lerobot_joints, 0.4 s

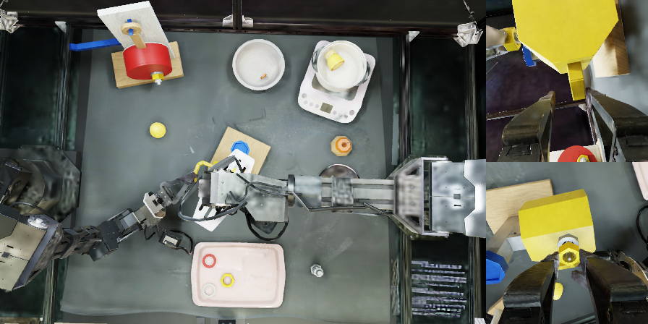R joints -1 25 -17 0 80 -150, 8 20 143, 0 2 -100, -86 51 2, 20. L joints -26 32 55 118 86 -82, 34 92 78, 58 -82 -4, 5 9 -99, 33. Camera 3 -17 860, 9 -1 -100, 3 -100 1
{"right_j1.pos": -1.3, "right_j2.pos": 25.1, "right_j3.pos": -17.3, "right_j4.pos": 0.4, "right_j5.pos": 79.9, "right_j6.pos": -149.7, "right_grip.pos": 30, "left_j1.pos": -26.0, "left_j2.pos": 31.9, "left_j3.pos": 54.6, "left_j4.pos": 118.0, "left_j5.pos": 86.3, "left_j6.pos": -82.0, "left_grip.pos": 49}

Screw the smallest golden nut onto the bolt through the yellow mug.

{"right_j1.pos": -0.7, "right_j2.pos": 26.4, "right_j3.pos": -18.8, "right_j4.pos": 0.2, "right_j5.pos": 80.4, "right_j6.pos": -94.8, "right_grip.pos": 0, "left_j1.pos": -26.0, "left_j2.pos": 31.9, "left_j3.pos": 54.6, "left_j4.pos": 118.0, "left_j5.pos": 86.3, "left_j6.pos": -82.0, "left_grip.pos": 49}
